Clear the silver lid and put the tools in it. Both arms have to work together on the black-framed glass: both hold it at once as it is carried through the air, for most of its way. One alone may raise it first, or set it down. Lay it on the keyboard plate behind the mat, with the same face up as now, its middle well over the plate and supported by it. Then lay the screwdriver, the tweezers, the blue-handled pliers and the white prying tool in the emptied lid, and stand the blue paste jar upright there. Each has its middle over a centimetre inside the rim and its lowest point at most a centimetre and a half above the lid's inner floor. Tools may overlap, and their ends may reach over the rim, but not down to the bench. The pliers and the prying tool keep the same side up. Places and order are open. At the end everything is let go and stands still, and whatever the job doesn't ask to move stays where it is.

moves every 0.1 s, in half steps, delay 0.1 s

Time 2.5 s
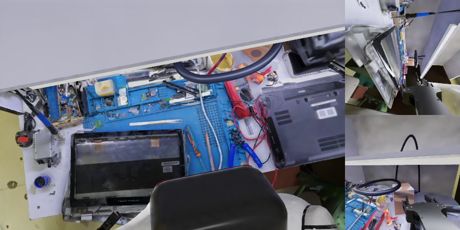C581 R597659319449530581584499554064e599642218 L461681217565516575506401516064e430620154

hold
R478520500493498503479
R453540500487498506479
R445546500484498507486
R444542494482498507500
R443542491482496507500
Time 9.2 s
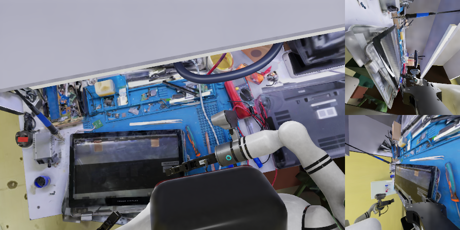C581 R495697244416548473545588515042e592647222 L461681217564516575506401516064e430620154

R506514499e509496508
R510514500501500494500
R508514499501500494500
R508514499
R508514499
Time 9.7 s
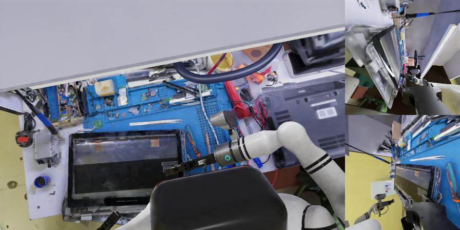C581 R495697243416548474546588514042e593646223 L461681217564516575506401516064e430620154

R508514499
R508514499
R508514499
R508514499
R508514499
R508514499
R508514499
R529512499
R547508499
R556508496
R550508495
R537508497
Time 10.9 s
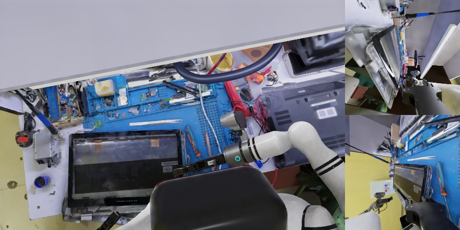C581 R502698243417549474547587515042e597644221 L461681217564516575506401516064e430620154

R527502497
R525502496
R518502499
R508484499
R502466500
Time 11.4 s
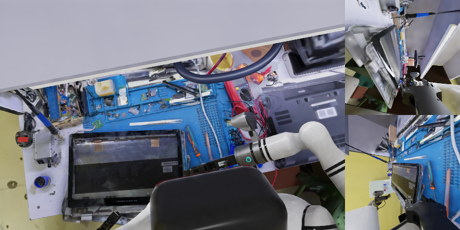C581 R508698243417550474548587515042e600642220 L461681217564516575506401516064e430620154

R502476500
R502496498
hold
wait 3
L500500502502502500500e497504504
L497500508502510502500e492508509
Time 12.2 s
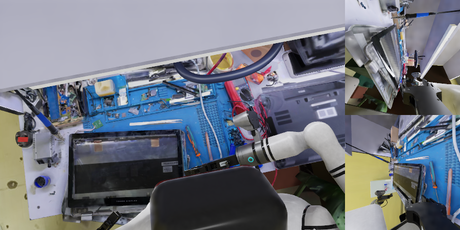C581 R508694243417550474548587515042e601641219 L461681217565516575506401516064e430621154

L493502515503518505500e487514516
L490504523504524511500e482518521
L483510527501530514500e479522527
L470520529498532522500e473524534
L457526533495530528500e473526538
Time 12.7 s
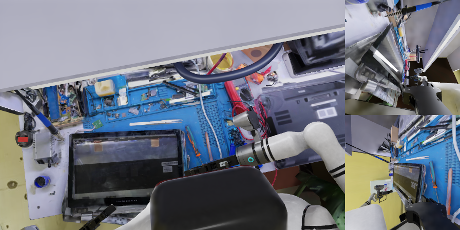C581 R508694242417550474548587515042e601641219 L457683222576522561518403513064e426624159

L441532536492526533500e472526542
L425536541489520537500e472526544
L412534545487512538500e474524544
L408526544489506537500e478520543
L409518542490500535500e481518539
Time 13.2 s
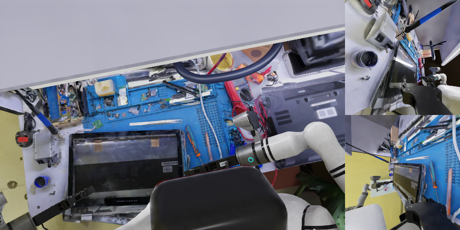C581 R508694242417550474548587515042e601641219 L438691232573552545549415518064e419630169

L418512538491494529500e486514532
L435506531494494521500e489510524
L462504517495496513500e493506517
L486502508e499502508
hold
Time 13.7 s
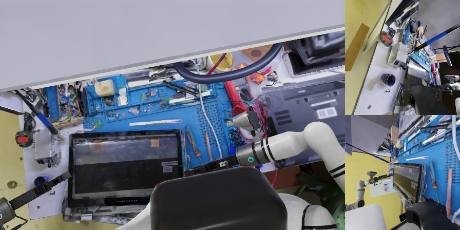C581 R508694242417550474548587515042e601641219 L421693239559568544564428525064e416633175

hold
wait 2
L504506501
L506512501
L506514501
L506512503
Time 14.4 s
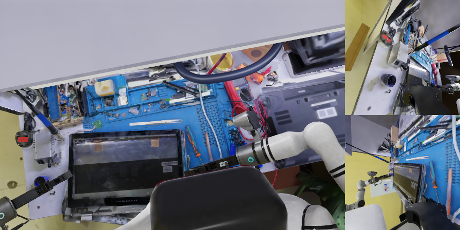C581 R508694242417550474548587515042e601641219 L422695240559568544564428526064e417634175

L506512503
L504510501
L506508501
L506506501
L504504501
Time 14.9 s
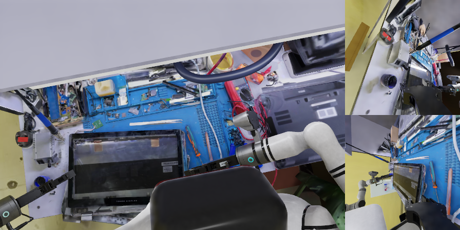C581 R508694242417550474548587515042e601641219 L423697240559568544564428526064e418635176

L504502499
L506502499
L508502499
L508502499
L507500497
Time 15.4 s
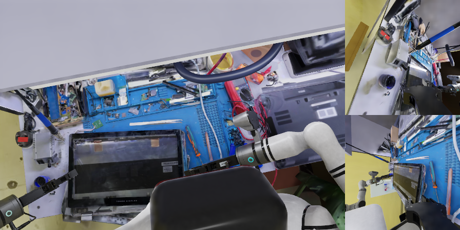C581 R508694242417550474548587515042e601641219 L425697241559568544564428525064e419635175

L507500497
L506502499
L506502499
L506502499
L506502499
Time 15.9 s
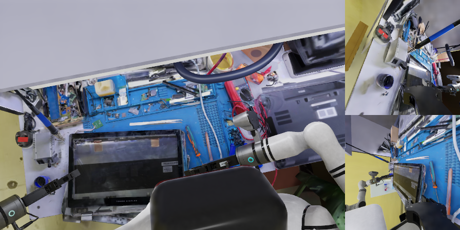C581 R508694242417550474548587515042e601641219 L426697241559568544564428525064e420636175

L506502499
L506500499
L504500499
hold
hold
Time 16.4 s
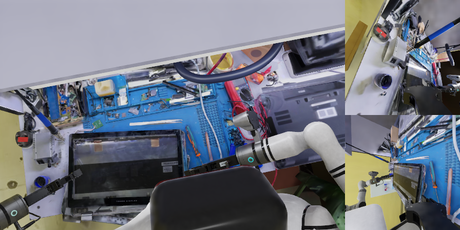C581 R508694242417550474548587515042e601641219 L427697241559568544564428525064e421636174

hold
L502504498
L502508498
L502508498
L502510498
L502510498
L505508497
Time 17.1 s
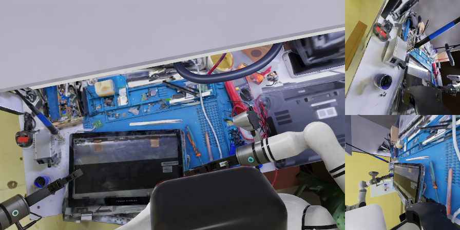C581 R508694242417550474548587515042e601641219 L428698241559568544564428525064e422636174

L507508497
L507508495
L507508495
L509508496
L509508494
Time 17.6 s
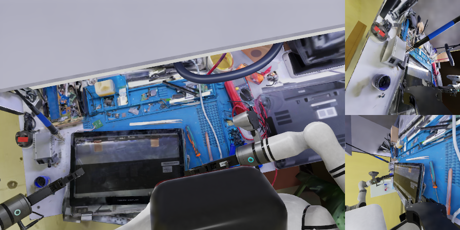C581 R508694242417550474548587515042e601641219 L429698242559567545564427525064e422637174

L507508493
L507508493
L508508491
L506510491
L503510492
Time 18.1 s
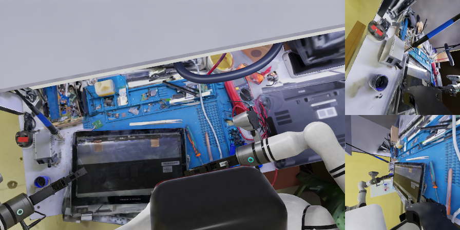C581 R508694242417550474548587515042e601641219 L430697242559567545564427524064e424637174

L501510492
L501510492
L501510492
L501510492
L501510492
L501510492
L501508492
L501508492
L501510492
L501510492
L502510490
L514508490
L526508491
L530510489
L518510489
L500500500500500500500
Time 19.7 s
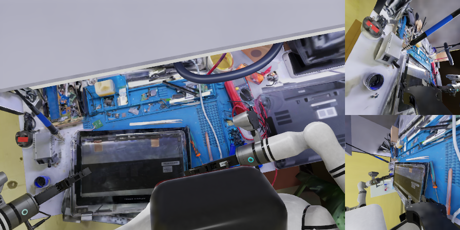C581 R508694242417550474548587515042e601641219 L434697242559567545564427524064e426637173

L500500500
L496502499
hold
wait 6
L503504496498500502500
L503508494495500503500
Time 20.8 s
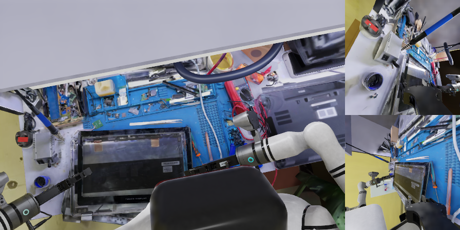C581 R508694242417550474548587515042e601641219 L434697242559567545564427524064e426638172

L511508494
L520506491
L522506490
L519506487
L516506489
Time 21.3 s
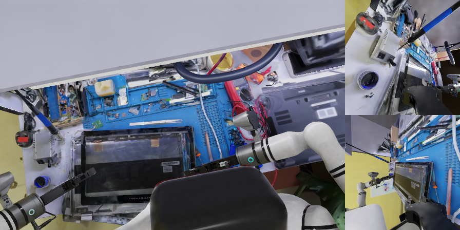C581 R508694242417550474548587515042e601641219 L437697242558568545565428524064e429638171

L510494490
L506482491
L503472496
L502466500
L502472500
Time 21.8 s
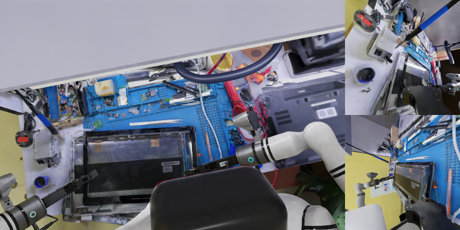C581 R508694242417550474548587515042e601641219 L439694240558569543565429526064e430637170

L502484500
L500492500
L500494500
L500494500
L502496500
L502496500
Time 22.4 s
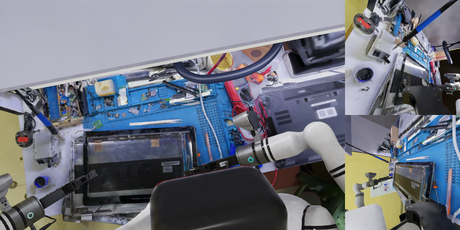C581 R508694242417550474548587515042e601641219 L439692240558569543565429526064e429637169

hold
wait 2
L511496498501502496500e500498498
L536494490505506485500e501496496
L571490481507512471500e501494492
L593484472511514461500e502492488
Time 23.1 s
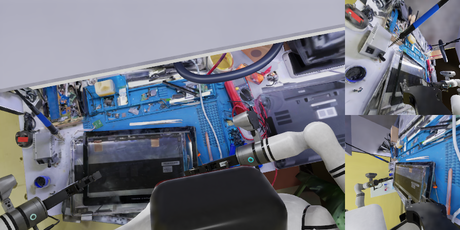C581 R508694242417550474548587515042e601641219 L445691239565563543560423522064e430636168

L602472468515512454500e503488484
L596466467516502448500e503486482
L581464466514492448500e504484480
L561470467509482453500e506484479
L538480468505474462500e506484479
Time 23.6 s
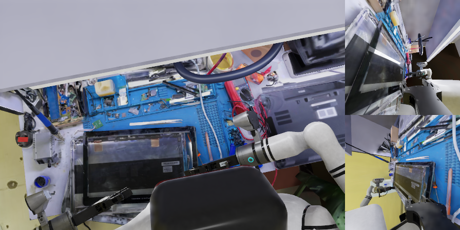C581 R508694242417550474548587515042e601641219 L469683230585523547522403507064e430633164

L520498467501468472500e506484481
L507516463495468481500e503484482
L497526461490470490500e503486484
L493530462488476498500e505486485
L492528466489482502500e504488489
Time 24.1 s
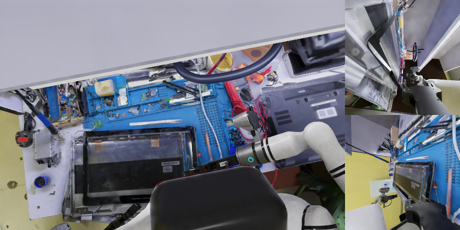C581 R508694242417550474548587515042e601641219 L473685221573508568501401511064e432630160

L494518479493490503500e501492492
L498508491496496501500e501496496
hold
hold
hold
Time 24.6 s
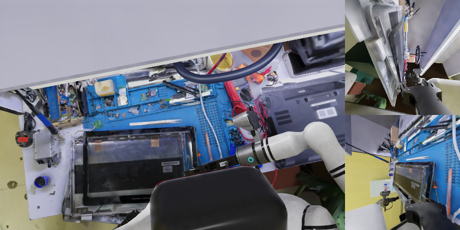C581 R508694242417550474548587515042e601641219 L472688217569512572502401515064e432628159

hold
R510502490499504504490
R520506477499508506490
R530514471497514508492
R530516469496514509500
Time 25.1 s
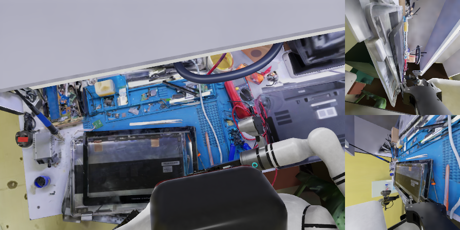C581 R511695239415547476545588514034e601640214 L472688217569512572502401515064e432628159

R529518467494516509500
R525518464494516509500
R516520466494514509500
R510518469496514509500
R505518474496512509500
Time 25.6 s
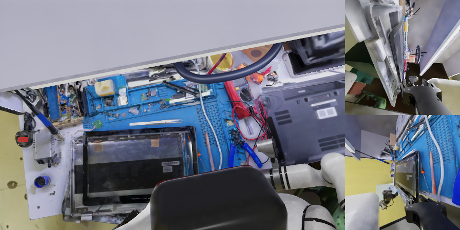C581 R517700231409539486538592507033e599637201 L472688217569512572502401515064e432628159

R500520476497510508500
R482512487499508506500
R465506493497504504500
R461504501
R465504504
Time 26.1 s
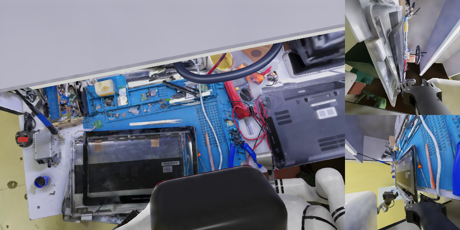C581 R513704227406534491534594503033e594638198 L472688217569512572502401515064e432628159

R479502502500500500468
R492500501500500500468
R500500502500502498480
R500500500500500498491
R502502500500500500491
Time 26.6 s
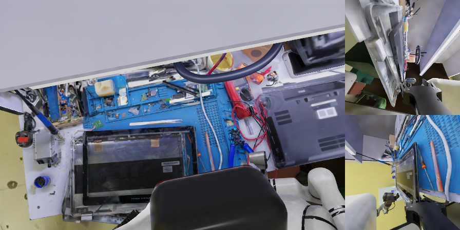C581 R509703227406534491534594503010e592639197 L472688217569512572502401515064e432628159

R502504500502500500491
hold
hold
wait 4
R497482495499502506491
R493464493499504514491
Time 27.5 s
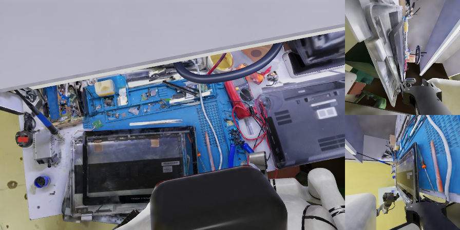C581 R509703227406533492533594503010e592639197 L472688217569512572502401515064e432628159

R488462490498506520491
R488472490498508520492
R488476490498506520494
R487478492497506518495
R487480494499506516500
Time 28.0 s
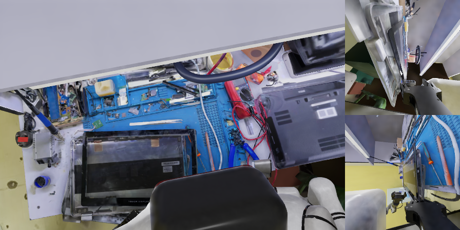C581 R507697224402518497518598501005e589639196 L472688217569512572502401515064e432628159

R489482496499506516496
R485482491493510517497
R480476488490512519498
R480474488489512514497e492498490
R485478491490510510497e500494488
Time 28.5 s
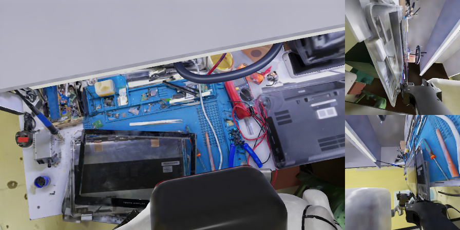C581 R504693221400506504506600496003e585641196 L472688217569512572502401515064e432628159

R491486492491510506498
R491488492493508507498
R489484492493508507498
R489482494493508507498
R491484494495506507498
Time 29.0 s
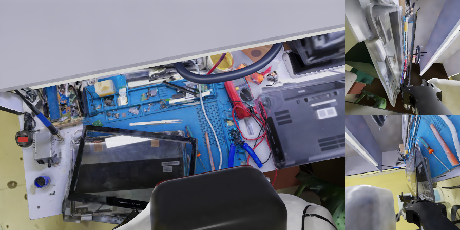C581 R502691219401503512501599488003e583640193 L472688217569512572502401515064e432628159

R494488499
R496490501e509500504
R498490502e511498504
R502494502
R500494502
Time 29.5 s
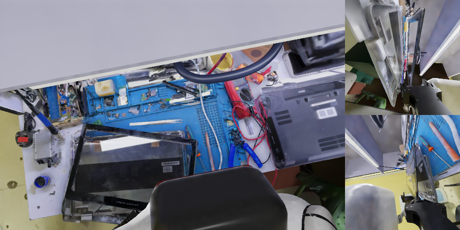C581 R501690218401501514499599486003e583639193 L472688217569512572502401515064e432628159

R498494500
R498494500
R498492502
R498492502
R498492502
R498494502
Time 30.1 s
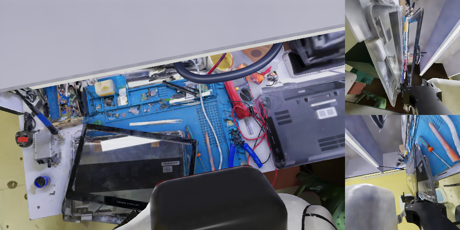C581 R501691218401501514499599486003e583639193 L472688217569512572502401515064e432628159

R498494502
R498492502
R498492502
R498492500
R498492500
R498492500
R498494502
R500494502
R498492502
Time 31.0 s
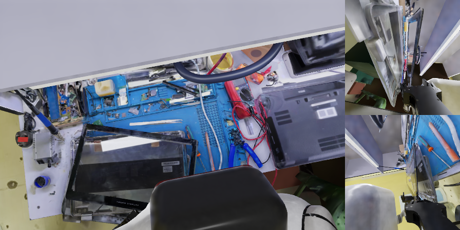C581 R501691218401501514499599486003e583639193 L472688217569512572502401515064e432628159

R498492502
R498492500
R500494500
R500494500
R498492502
R498492502
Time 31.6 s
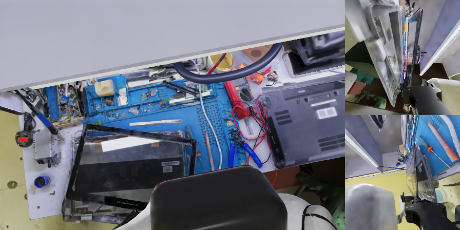C581 R501691218401501514499599486003e584639193 L472688217569512572502401515064e432628159

R498492502
R498492502
R498492502
R500494500
R500494500
R498492502
R498490502
R498492502
R498492502
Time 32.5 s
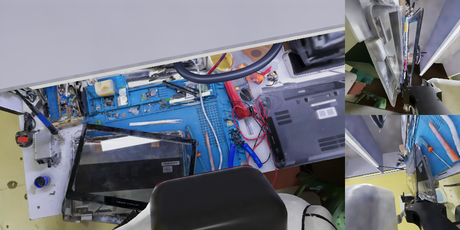C581 R501691218401501514499599486003e584639193 L472688217569512572502401515064e432628159

R498492502
R498492502
R500494500
R500494500
R498492502
R498492502
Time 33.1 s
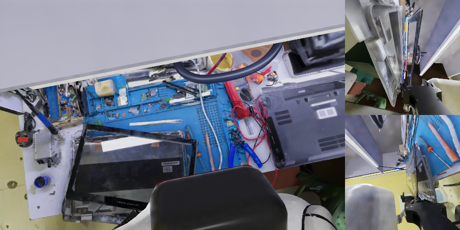C581 R501691218401501514499599486003e584639193 L472688217569512572502401515064e432629159

R498492502
R498492502
R498492502
R498492500
R500494500
R500494500 L502502511502498500467
R498492502 L506506521502498500467
R498490502 L507504526504498501479
R498492502 L508502524502498500495
R498492500 L509504526
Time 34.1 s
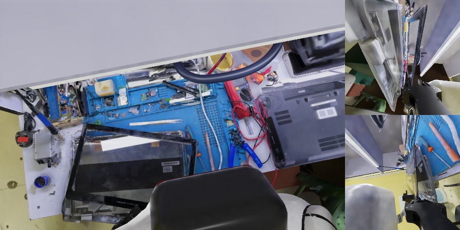C581 R501691218401501514499599486003e584639193 L474689220568512572502401514032e433629159

R498492502 L507502516502500498468
R498492502e511498504 L503500505502500498468
R500494500e511498504 L502500502500500500481
hold
hold
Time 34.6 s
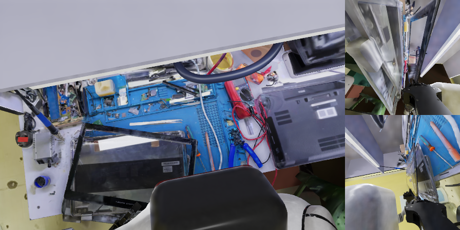C581 R501690219401500514498599486003e585639193 L474690223568512573502401514004e433630160

hold
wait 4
R498496512 L498496512
R496494524500502498498 L496494522502498500497
R495494530502504498498 L495492528
R497496530500506498498 L495494528
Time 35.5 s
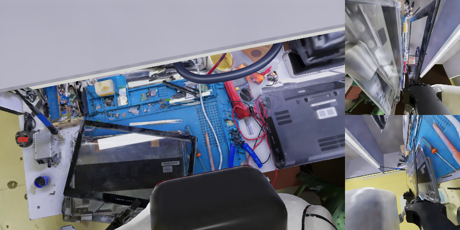C581 R500689221401500514498599487003e585639193 L474689226567511573502401513004e433630159

R494496531 L495494526500496500497
R496498532500506500497 L495496526
R496498532500506498497 L495496526
R497496530500506498497 L496494524
R497496530502506498497e511500506 L496494522502498500497
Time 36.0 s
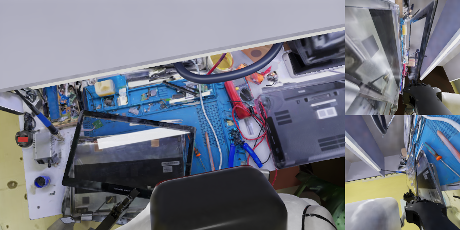C581 R499687228402501517498599487004e585639193 L473688232566511574501401514004e433629159

R498498532500506500497e512502510 L498496524
R499498536 L499496528
R499498538500506498497 L497496530502498500497
R497496538500508498497 L497494530
R499498536500508498497 L499496528
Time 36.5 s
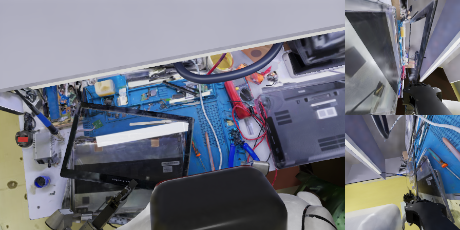C581 R498686235402501520498599487004e587639194 L472686238565511576501401513004e432630160

R499498536500506498497 L499496528500498500497
R498498532 L498496524
R498498532500506500497 L498496524
R499498536500506500497 L499496528502498500497
R499498538500506498497e512504514 L498496530
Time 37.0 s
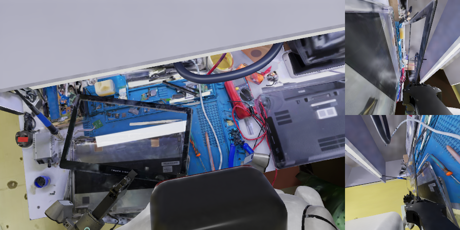C581 R498685241403502523499599487004e587640195 L472686244564511576501401513004e432630160

R499496538502506498497e514502515 L498496530
R501498537 L501496529502498500497
R499498536500506500497 L500498531
R499498536500506498497 L500498531
R498498532 L499496526
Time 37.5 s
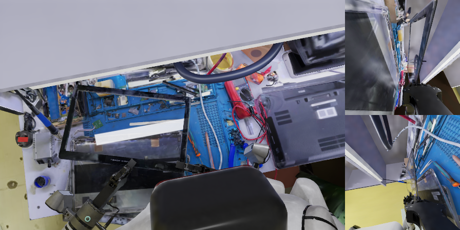C581 R498685249404502526499599488004e589641198 L471685252562510577501401512004e432632162

R500498533500506500497 L500496524500498500497
R502498535500506500497 L501498527
R501498537500506498497 L500498531
R501498539 L500498531
R501498537500506500497e509504518 L500498531502498500497
